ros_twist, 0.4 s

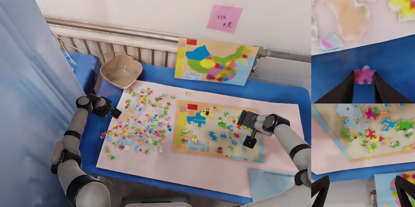R 402 -449 157, 39 -20 -90, 45 89 0, 89. L 548 255 12, 0 -1 -100, -86 51 -1, 25. Camera -3 6 1101, 49 -2 -87, -4 -100 0

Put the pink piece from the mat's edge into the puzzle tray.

right_twist: {linear: {x: 0.000, y: 0.000, z: 0.000}, angular: {x: 0.00, y: 0.00, z: 0.00}}
right_gripper: {position: 0.090}
left_twist: {linear: {x: -0.026, y: -0.061, z: 0.164}, angular: {x: 0.00, y: 0.00, z: 0.00}}
left_gripper: {position: 0.022}
